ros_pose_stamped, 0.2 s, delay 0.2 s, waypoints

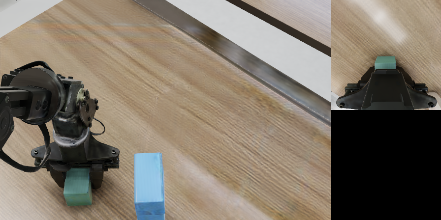R 223 134 17, 0 1 -100, 69 -72 -1, 30. Camera 42 -189 596, 45 43 -78, 69 -72 0
pose: {position: {x: 0.2233, y: 0.1339, z: 0.0169}, orientation: {x: -0.928, y: -0.372, z: -0.005, w: 0.006}}
gripper: {position: 0.0299}

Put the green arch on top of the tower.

pose: {position: {x: 0.2241, y: 0.1338, z: 0.0192}, orientation: {x: -0.927, y: -0.375, z: -0.002, w: 0.005}}
gripper: {position: 0.0173}
